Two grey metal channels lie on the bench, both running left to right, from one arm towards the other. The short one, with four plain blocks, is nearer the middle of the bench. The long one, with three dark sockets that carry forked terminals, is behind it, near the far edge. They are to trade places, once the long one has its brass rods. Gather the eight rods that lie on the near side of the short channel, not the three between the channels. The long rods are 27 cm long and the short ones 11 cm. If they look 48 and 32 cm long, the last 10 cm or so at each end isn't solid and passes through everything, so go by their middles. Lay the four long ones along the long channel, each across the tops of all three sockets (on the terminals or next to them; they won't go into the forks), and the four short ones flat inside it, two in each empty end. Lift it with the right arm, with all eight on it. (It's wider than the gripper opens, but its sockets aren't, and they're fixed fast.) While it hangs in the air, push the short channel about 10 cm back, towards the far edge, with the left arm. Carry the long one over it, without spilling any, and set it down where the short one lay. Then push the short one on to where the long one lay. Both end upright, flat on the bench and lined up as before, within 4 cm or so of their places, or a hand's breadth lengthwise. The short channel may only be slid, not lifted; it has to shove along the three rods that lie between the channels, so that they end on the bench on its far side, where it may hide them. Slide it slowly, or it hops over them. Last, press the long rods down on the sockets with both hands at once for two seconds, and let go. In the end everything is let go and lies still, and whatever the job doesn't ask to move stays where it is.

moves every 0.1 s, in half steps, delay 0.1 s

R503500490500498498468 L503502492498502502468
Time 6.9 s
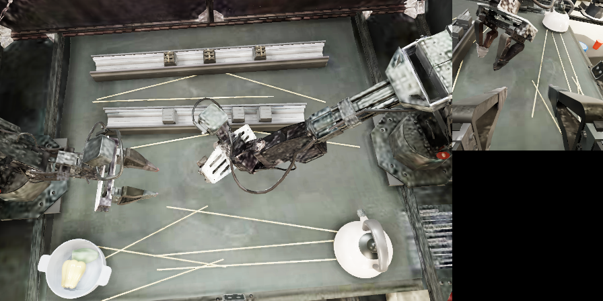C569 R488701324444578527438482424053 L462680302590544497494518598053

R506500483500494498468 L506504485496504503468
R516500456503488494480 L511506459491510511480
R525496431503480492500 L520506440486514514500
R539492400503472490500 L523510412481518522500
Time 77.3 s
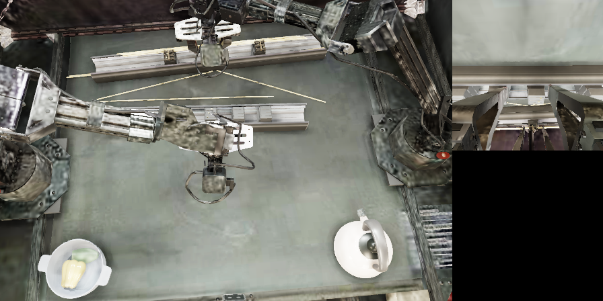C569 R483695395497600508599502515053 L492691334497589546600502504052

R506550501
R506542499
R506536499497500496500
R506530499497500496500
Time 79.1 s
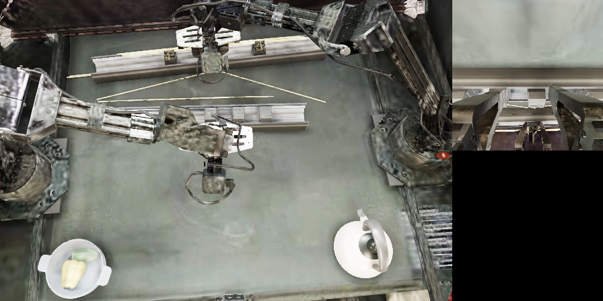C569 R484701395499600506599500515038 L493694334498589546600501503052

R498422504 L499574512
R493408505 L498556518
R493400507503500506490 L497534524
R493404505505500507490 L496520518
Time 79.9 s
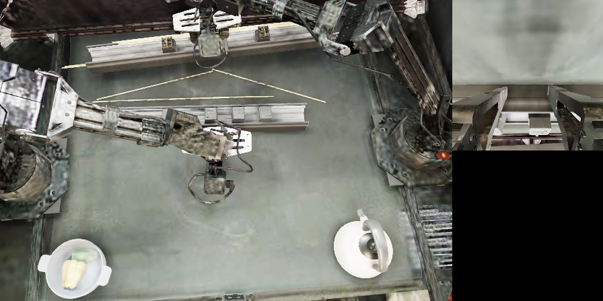C569 R485686394502600505599497514038 L493704336498589546600501503052

R493452505505500509490 L498508504
R494456503505500509490 L500506504
R495460505505500507490 L500504502
R495460505503500506490
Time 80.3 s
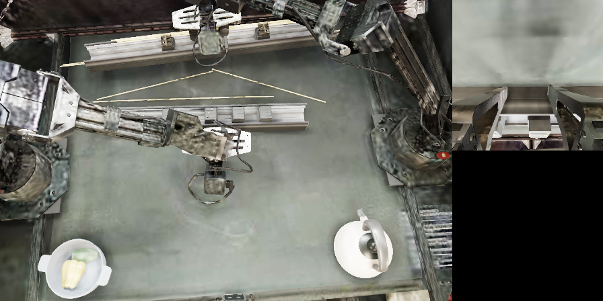C569 R484685394502600505599497514038 L492705337497589546600502503052

R495460507505500507490
R495470505503500506490
R500476504
R498478500
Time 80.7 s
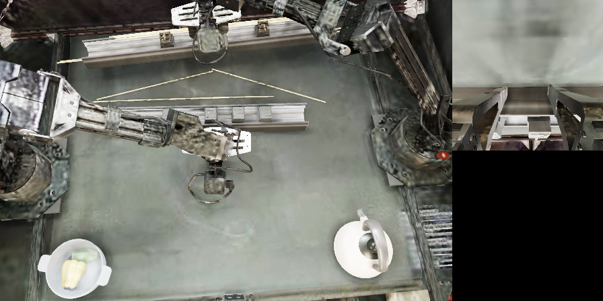C569 R484683395501600506599498514038 L492705337497589546600502503052

R498486500
R498492500
hold
hold
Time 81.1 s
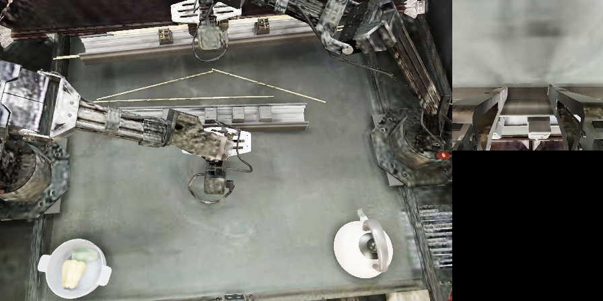C569 R484680395499600507599500514038 L492705337497589546600502503052

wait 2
L501500510
L498500518502498500500
L498500530
L500500534
L500498536
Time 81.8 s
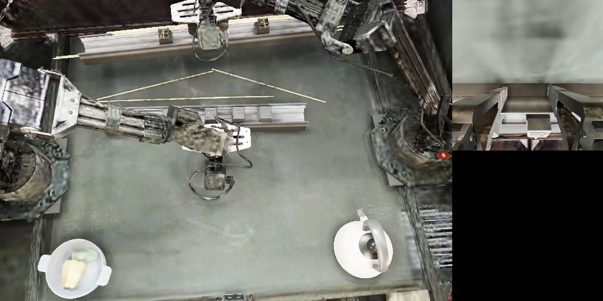C569 R484680395499600507599500514038 L492705339496588546600502504052

L499498542
L498498552
L495500560
L497498560
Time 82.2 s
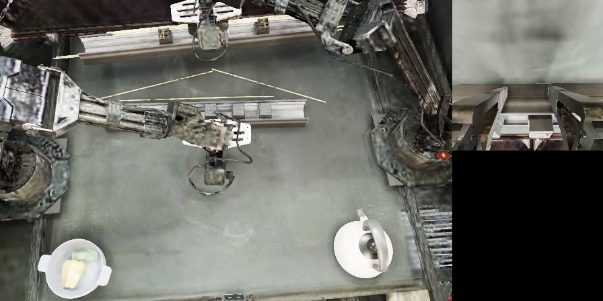C569 R484680395499600507599500514038 L492705343497589546600502503053

L497496558
L499496556
L499496558
L497496558
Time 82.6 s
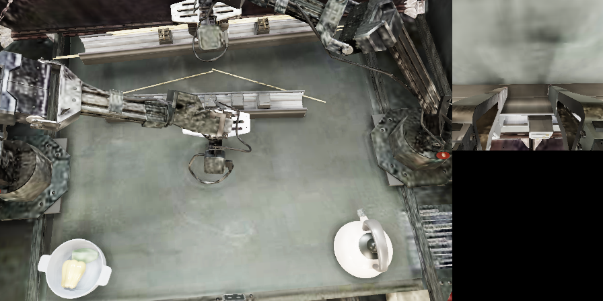C569 R484680395499600507599500514038 L492706349497589546600502503053

L499496556
L499496556
L497494556
L499494556
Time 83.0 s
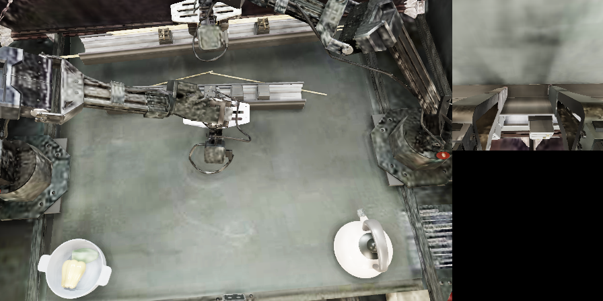C569 R484680395499600507599500514038 L492706355496589546600502503053

L497496558
L497496554
L498496550
L497496540
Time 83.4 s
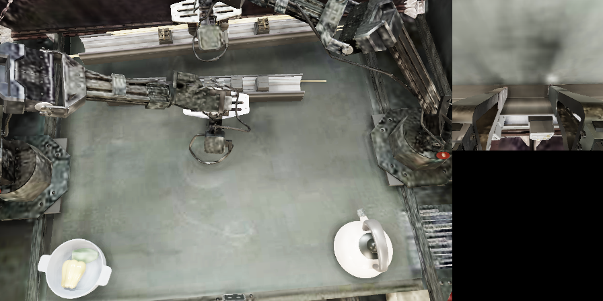C569 R484680395499600507599500514038 L491706361496589546600502503053

L501494528
L500494520
L500494520
L500494520
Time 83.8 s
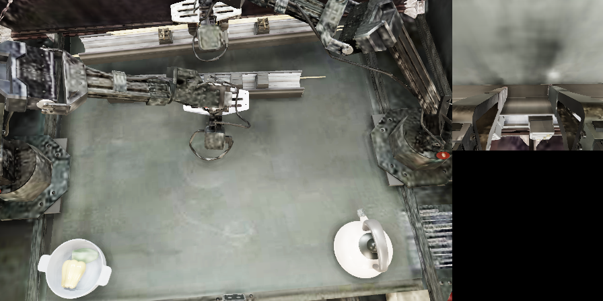C569 R484680395499600507599500514038 L491706363496589546600502504053

L500494520
L498496518
L501496512
L499498506
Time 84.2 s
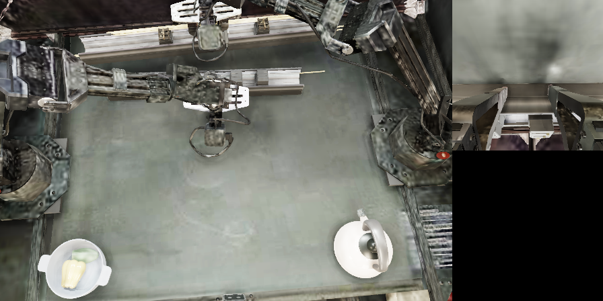C569 R484680395499600507599500514038 L491705365496588547600502504053

hold
hold
hold
hold
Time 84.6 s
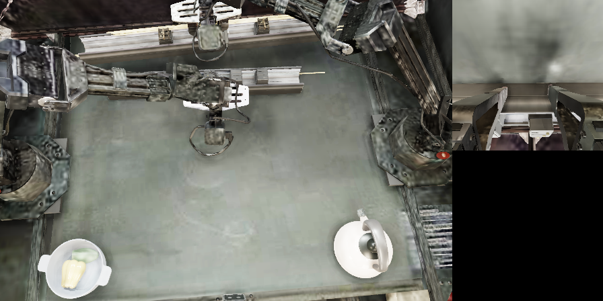C569 R484680395499600507599500514038 L491705366496588547600502504053

R500500496 L502498486
R499500490 L501496472
R499500472 L489486438
R499502456 L480476405
R495502429500502498490 L446454379
R491502412 L420440367498508498500
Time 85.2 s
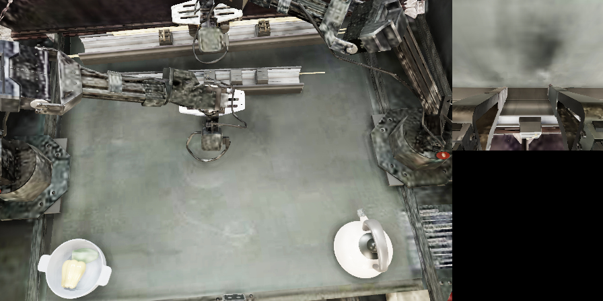C569 R484680392499600507599500513038 L487704360494588547600503507053

R492504400498502498490 L397432372498506498500
R493506396 L386436379
R494508399498502500490 L381442383
R496508399498502498490 L380446380
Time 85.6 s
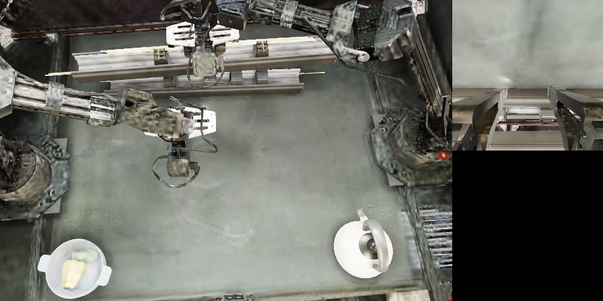C569 R482679377499600507599500511038 L471693341496588547600501506053

R496506399500504498490 L388454394
R496508399 L399460405
R498510405500502498490 L424474430
R497514409 L444486449
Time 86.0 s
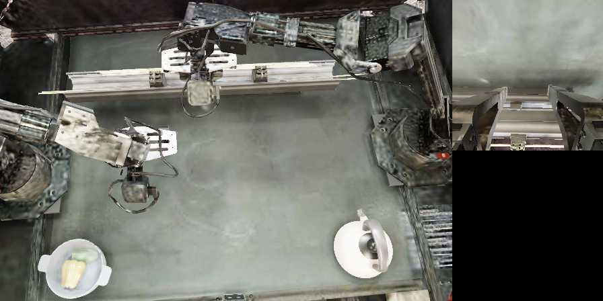C569 R481679361499600507600501508038 L454683326498588547600500505053

R499528427 L468500468
R501540444498500498490 L481506477
R502560466 L486508482
R502572482 L488508482
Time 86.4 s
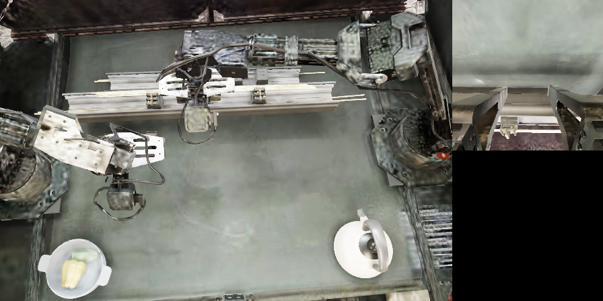C569 R480683350498600507600501508038 L450681323497589546600500506053

R503578490 L488508482
R505586493 L488508482
R507582491501500494490 L492506487
R509580493501502492490 L495504493
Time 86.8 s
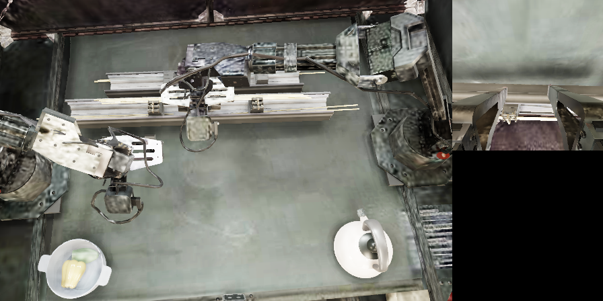C569 R480690349496600507600504507038 L449682321497589546600501504053

R509566491499500492490 L499502496
R509556491499500492490
R509552489499500492490
R509552491499500490490
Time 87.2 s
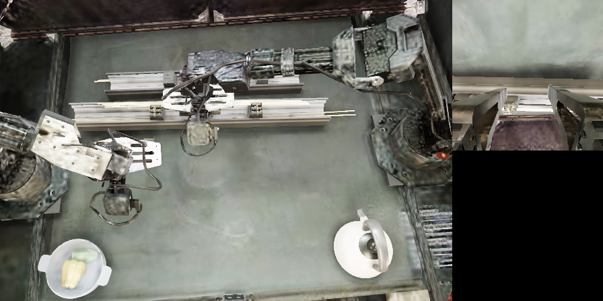C569 R479695349495600507600504507038 L449682321497589546600502504053

R509548491499498492490
R511546489499498492490
R511542491499500492490
R511538489499500492490
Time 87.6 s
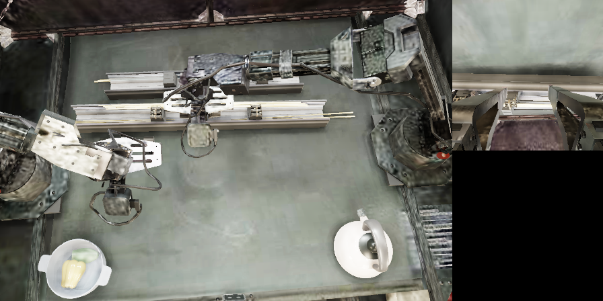C569 R479697349496600507600504506038 L449682321497589546600502504053

R511536489499498492490
R511536489499498490490
R511536491499500492490
R509528491499500492490
R505516493
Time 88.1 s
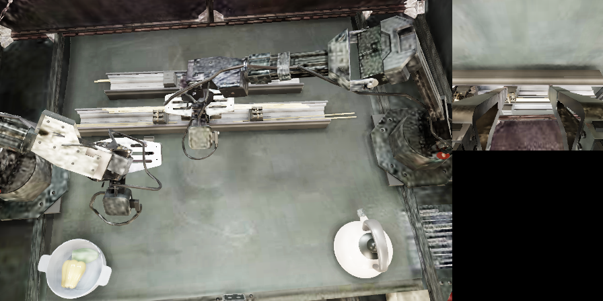C569 R480701349498600507600501507038 L449682320497589546600502504053

R500508496
R500506498
R500506496
R500506498
R500504498
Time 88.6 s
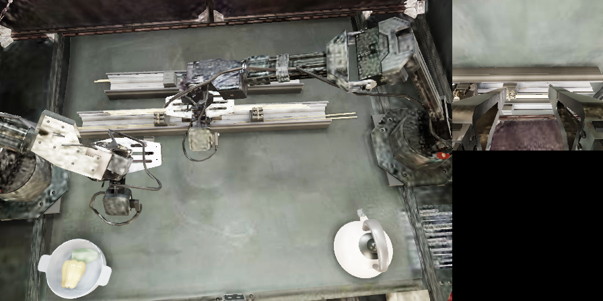C569 R481701348499600507600500507038 L448682320497589546600502504053

R500506496
R500506498
R502504498
R500504498
R502506496
R500506498
R502504498
hold
R500504498500498500516
R500504498500500500516
R500504498500500500514
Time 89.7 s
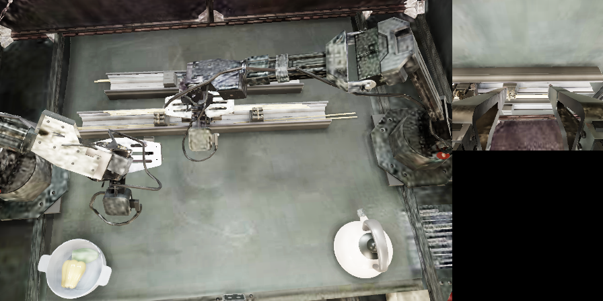C569 R481702348500600507600500507044 L448682320497589546600502504053

R502496502
R503494506
R501494508
R501494506
R503482506
R501468506
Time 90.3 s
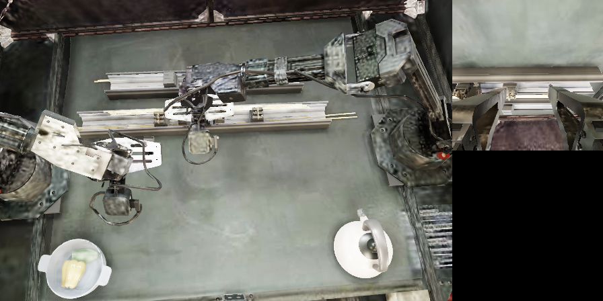C569 R481703347500600506600499507052 L448682320497589546600502504053

R499432506
R495396505
R496388503501502508500
R498396504499504508500
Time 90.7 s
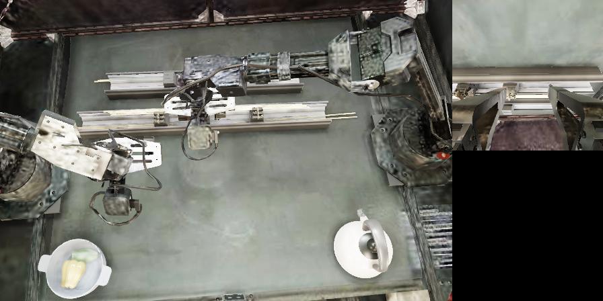C569 R482694347502600507600497506052 L448682320497589546600502504053

R518424504495522511460 L507500507500500498490
R538446505490540513460 L512502514500500500490
R559468509486558516461 L530502532496500500494
R573484509484568518480 L546504548
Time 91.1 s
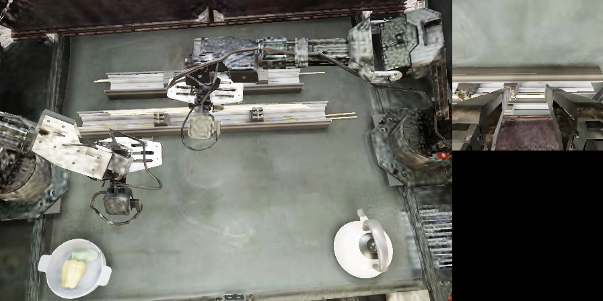C569 R487684347499600503600502491012 L449683321497589546600501504044

R579490510481572520500 L570504569492498499500
R580494506481574520500 L585506581490498499500
R580496506481574520500 L595508592488496497500
R582498506482572518500 L599508597488496497500
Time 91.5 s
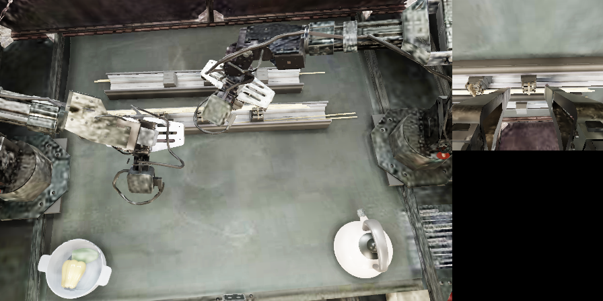C569 R502683348488599496585508448000 L461684332497591542600502503044

R582502506482572518500 L599506597488496499500
R580502506482574518500 L599504595488498497500
R580502508482574518500 L597506595488498497500
R580506508482574518500 L593504594488498497500
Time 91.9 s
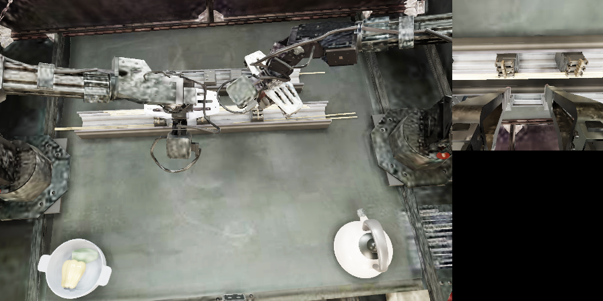C569 R518682349476597494552508415000 L477685348497593536600502504044

R572506507482566516500 L581502582490496497500
R562506506484558514500 L568498569492496497500
R543508507489540509500 L548496548494498497500
R529508508493528505500 L534494534
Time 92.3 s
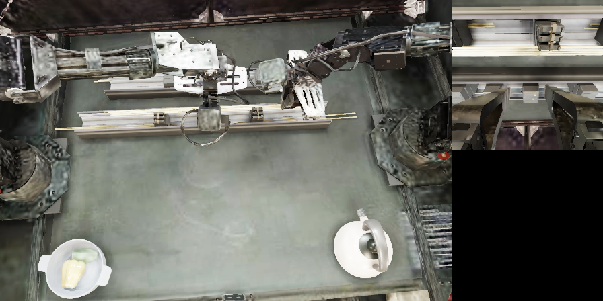C569 R532682348465593496516502401000 L490687361496595530600503505044

R513508506496514501500 L519490523
R505508505498508500500 L510490513
R500508504 L507488509
R497506506 L505490509
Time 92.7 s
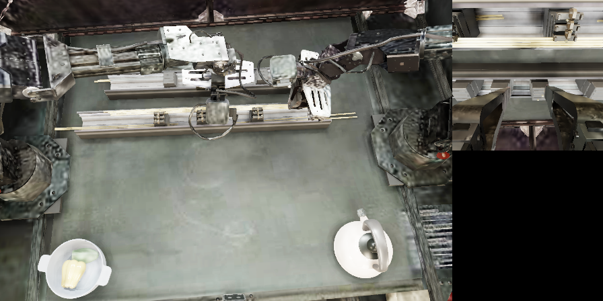C569 R535683348462593497508500400000 L493687364496596529600503505044

R497506506 L505490507
R497508506 L505490509
R497508506 L503492508
R498506504 L501494504
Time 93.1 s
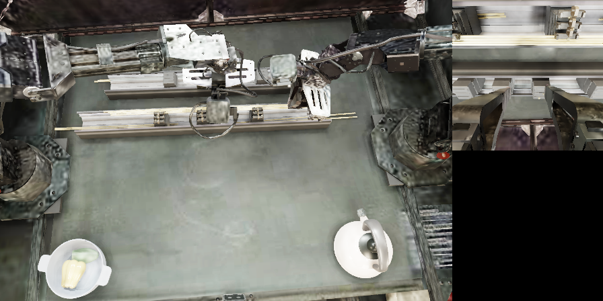C569 R535683349462593497507500400000 L493687364497596529600502505044

R500504504 L500496502
L502496500
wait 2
L500510500
L500522500
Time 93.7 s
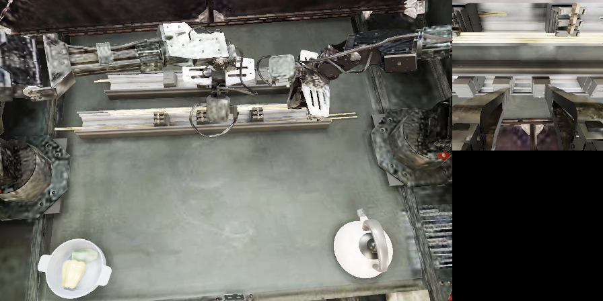C569 R535684349463593497506500400000 L493687365497596529600501505044

L498548500
L494576497
L492588497
L492590499
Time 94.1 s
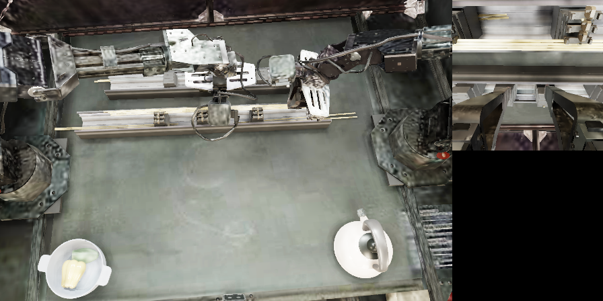C569 R535684349463593497506500400000 L495693365499596529600500505044

L491568507
L490548517
L486526529
L486518535
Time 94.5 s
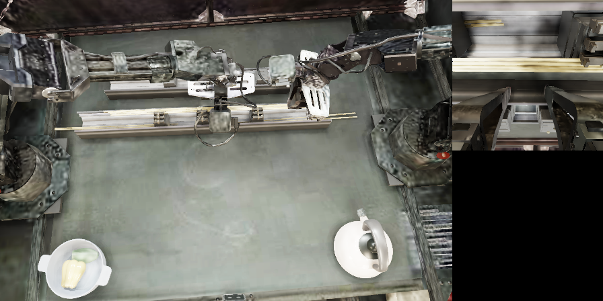C569 R535684349463593497506500400000 L495702366499596529600500504044

L485512542
L485508555
L484508561
L484506563
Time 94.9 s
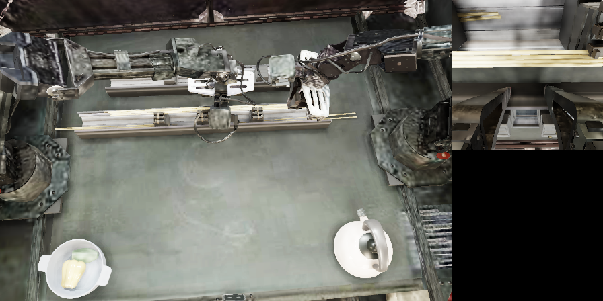C569 R535684349463593497506500400000 L495703369499596528600500503044

L484506563
L482504560500494502500
L483504558
L485504559
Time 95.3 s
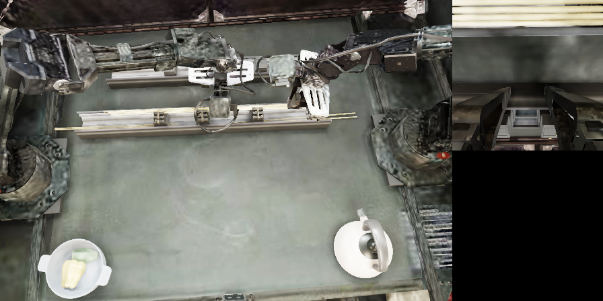C569 R535684349463593497506500400000 L494704375498596528600501504044

L484502548
L485500540
L488494519
L490490503
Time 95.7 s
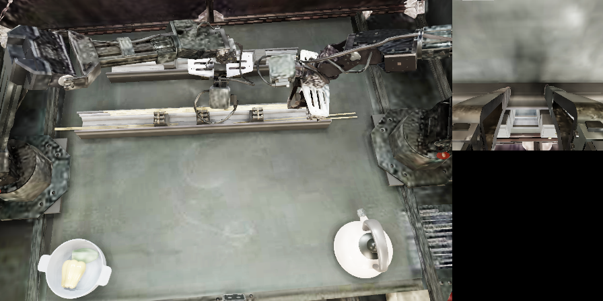C569 R535684349463593497506500400000 L494703380498596528600501505044

L490490503
L492490503
L492492503
L494492503
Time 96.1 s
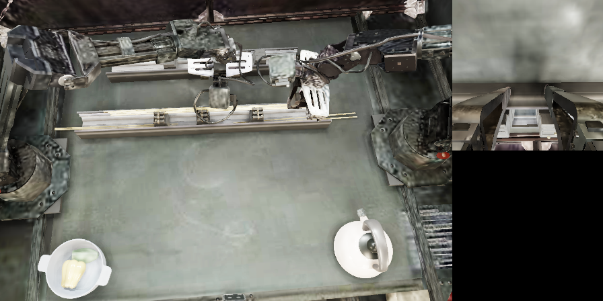C569 R535684349463593497506500400000 L493703380497596528600501505044

L494490503
L494490503
L494492503
L496492503
L496492503
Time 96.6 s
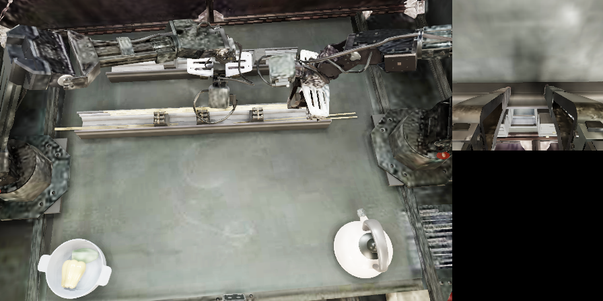C569 R535684349463593497506500400000 L493703380497596528600502505044

L500494502
L500496502
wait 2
L500488502
L500474502
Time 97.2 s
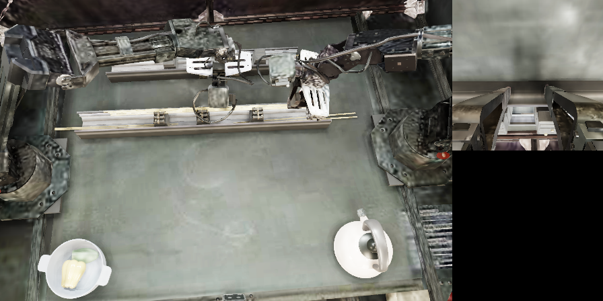C569 R535684349463593497506500400000 L493702380497596528600502506044

L502442502
L504412502
L508394503
L508394497
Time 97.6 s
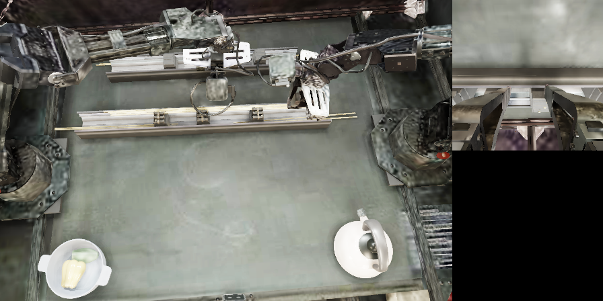C569 R535684349463593497506500400000 L491692381496596528600502507044

L504424484497492494500
L497444473493482489500
L485476460486462482460
L472496450480448479460
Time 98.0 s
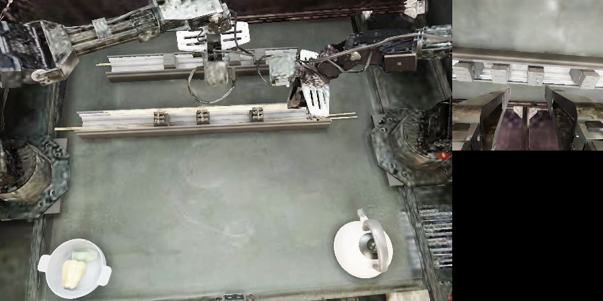C569 R535684349463593497506500400000 L490679380498596526599498517037

L463512443477440477471
L459516439475438475491
R492500503 L459518437475436475500
R483502504 L459520437475436475500
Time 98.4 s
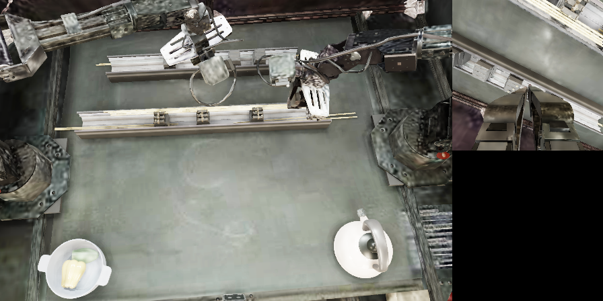C569 R535684349463593497506500400000 L482678372505599514583488554000

R458502511 L461520437475434473500
R441504517 L461520437475434473500
R419504522 L459522437473434474500
R406506525 L459522439473436474500
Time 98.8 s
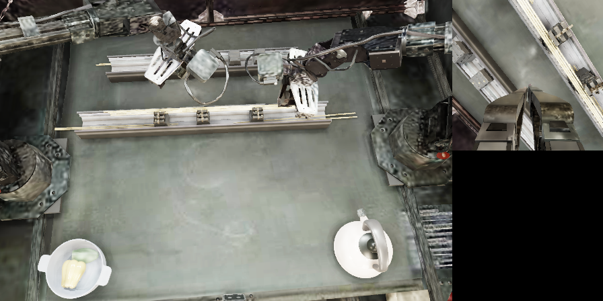C569 R528684351463593497506500400000 L474679363518598505550486585000

R413512521 L461522439475436475500
R427516521 L461522443477436475500
R452526512 L470528450480450481500
R471532508 L477534461482460486500
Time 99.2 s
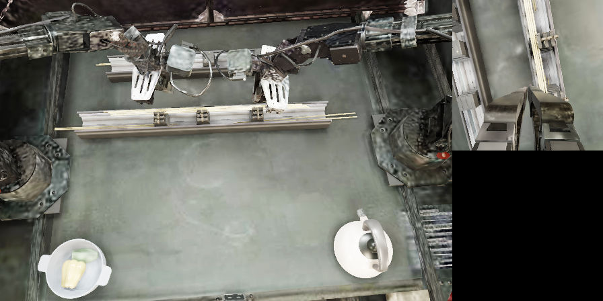C569 R514688355464593497506499400000 L466680355533595503510494599000

R485530504 L489550474487476492500
R492528503 L494564483492488497500
R498524500 L499562488494496501500
R502522500 L501558488
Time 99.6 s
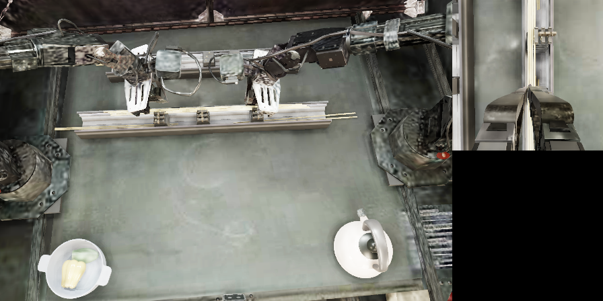C569 R511693356463593498506500400000 L463684352539592503495499600000

R504520497 L503554490495502505500
R504518497 L503550492495502505500
R506518497 L501548490497504506500
R506518499 L501546488495504505500
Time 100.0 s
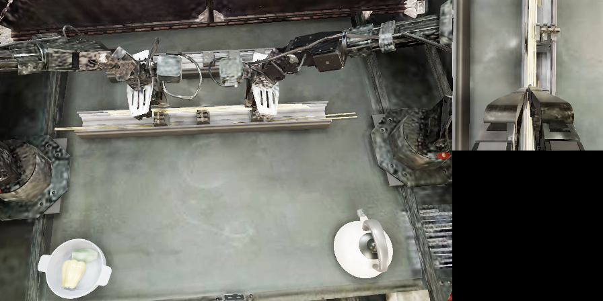C569 R511695356462593498506500400000 L464688352540592504494499600000

R506516497 L501544490495504505500
R506516499 L499542490495502507500
R506516497 L499536490495502507500
R508518497 L499532490495502507500
